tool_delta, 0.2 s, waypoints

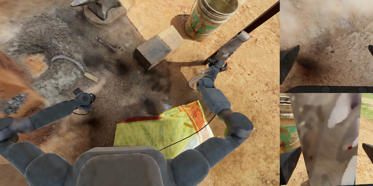R 690 926 516, 61 21 76, 79 -14 -59, 95. L -264 1123 212, -14 98 16, 76 0 65, 101. Camera 1320, 10 96 25, 99 -10 0

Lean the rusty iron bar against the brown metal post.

R476498496501496498507 L501499501500500500501
